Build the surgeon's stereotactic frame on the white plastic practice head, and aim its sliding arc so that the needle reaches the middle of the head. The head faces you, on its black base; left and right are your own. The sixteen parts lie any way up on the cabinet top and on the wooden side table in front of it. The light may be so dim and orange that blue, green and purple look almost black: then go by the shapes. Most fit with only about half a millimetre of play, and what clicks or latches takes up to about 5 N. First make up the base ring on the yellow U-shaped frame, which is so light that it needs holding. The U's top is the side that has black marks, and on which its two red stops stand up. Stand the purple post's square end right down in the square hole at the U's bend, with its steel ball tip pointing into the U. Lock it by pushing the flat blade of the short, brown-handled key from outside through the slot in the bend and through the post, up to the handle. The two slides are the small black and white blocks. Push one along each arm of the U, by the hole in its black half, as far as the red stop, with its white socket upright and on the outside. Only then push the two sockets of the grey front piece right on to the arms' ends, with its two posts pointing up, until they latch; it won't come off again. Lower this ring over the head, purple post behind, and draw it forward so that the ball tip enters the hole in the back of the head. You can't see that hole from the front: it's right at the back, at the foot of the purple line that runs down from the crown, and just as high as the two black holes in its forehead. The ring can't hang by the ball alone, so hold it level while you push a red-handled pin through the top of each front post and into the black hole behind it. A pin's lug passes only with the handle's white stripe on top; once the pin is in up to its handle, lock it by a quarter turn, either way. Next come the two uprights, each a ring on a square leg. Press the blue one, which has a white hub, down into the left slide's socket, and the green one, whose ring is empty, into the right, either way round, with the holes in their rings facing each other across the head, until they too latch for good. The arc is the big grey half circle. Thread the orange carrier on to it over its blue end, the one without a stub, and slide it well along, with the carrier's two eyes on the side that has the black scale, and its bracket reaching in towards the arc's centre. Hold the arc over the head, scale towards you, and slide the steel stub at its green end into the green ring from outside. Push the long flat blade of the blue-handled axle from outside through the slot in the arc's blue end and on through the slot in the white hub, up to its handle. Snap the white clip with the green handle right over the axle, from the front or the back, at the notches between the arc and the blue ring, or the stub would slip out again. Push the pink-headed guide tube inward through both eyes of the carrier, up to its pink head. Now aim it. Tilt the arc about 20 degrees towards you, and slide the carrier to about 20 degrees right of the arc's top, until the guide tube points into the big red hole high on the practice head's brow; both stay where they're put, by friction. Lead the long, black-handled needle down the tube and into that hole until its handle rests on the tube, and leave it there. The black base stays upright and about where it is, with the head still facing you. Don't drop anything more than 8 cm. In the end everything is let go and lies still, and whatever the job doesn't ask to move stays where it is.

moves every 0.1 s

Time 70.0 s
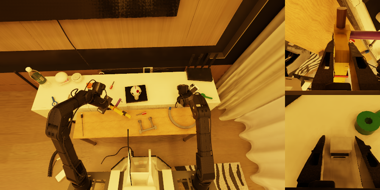C564 R604742371572549550557500418040 L454715332536592513550469581018

R503503502499500500460
R501501501500500500460
R500499501500500500472
R500500500500500500472
R499500500500500500472
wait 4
R500493501
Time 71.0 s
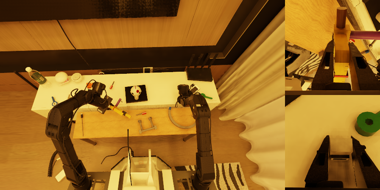C564 R605743371572549549557499418028 L454715332536592513550469581018

R500486501
R493475501499497500490
R485465503499495500490
R474469503498492501490
R463479503497489502490
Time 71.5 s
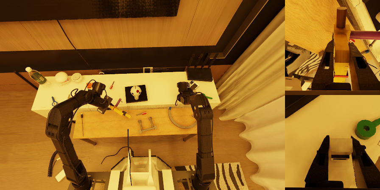C564 R599734372569551552563496422028 L454715332536592513550469581018

R460487502496488502490
R460491499495488501490
R459492498495487501490
R460492498496488501490
R461491496496488501490
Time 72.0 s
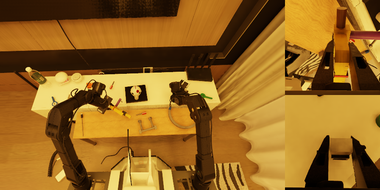C564 R581731372557556560577490437028 L454715332536592513550469581018

R460491495496487500490
R462492495496488500490
R462492494496487501490
R461491492496486501490
R464491492497488500490
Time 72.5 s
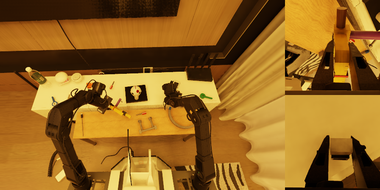C564 R564728369544561566588485456028 L454715332536592513550469581018

R464490491497488500490
R462491489497487500490
R465491489497488500490
R465490488497487500490
R464489487497486500490
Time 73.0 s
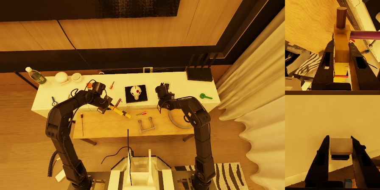C564 R549726365532564570595481473028 L454715332536592513550469581018

R467490487498487501490
R467490486498487500490
R466489484498486499490
R468489485499488500490
R469489484499487501490
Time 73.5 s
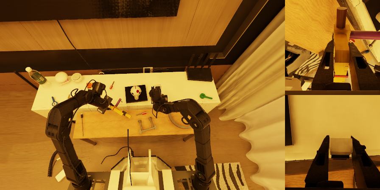C564 R533722358516567573598479498028 L454715332536592513550469581018

R467488483499486500490
R471488484499488500490
R471487482499487500490
R470487480499486500490
R472488481499487500490
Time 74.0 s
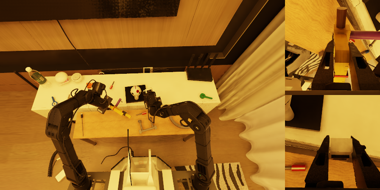C564 R520718351502568573596477518028 L454715332536592513550469581018

R472488480500487500490
R471487478500486499490
R474488480500487500490
R474486479500487501490
R474486477500486500490
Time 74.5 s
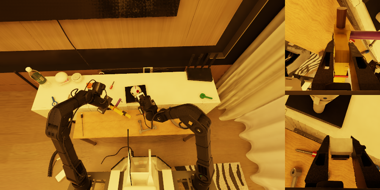C564 R508714342488568572589475538028 L454715332536592513550469581018

R476487479501488500490
R477487478501487500490
R476486475501485500490
R479486478501488501490
R479485477502488500490
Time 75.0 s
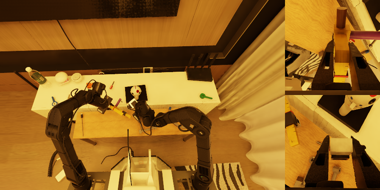C564 R496709331473568568578473557028 L454715332536592513550469581018

R477484474502486500490
R479486477501488501490
R480486477502487501490
R480486476502487500490
R481486477502488500490
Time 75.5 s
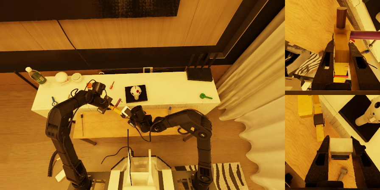C564 R486703319459566563562470573028 L454715332536592513550469581018

R481488482502490501490
R483491487501492501490
R485493491501493501490
R487496492501494500490
R490498493501495500490
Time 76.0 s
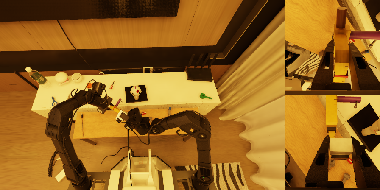C564 R480699315452565559554468578028 L454715332536592513550469581018

R491498493501496500490
R493498495
R493499499
R493500502
R493501503
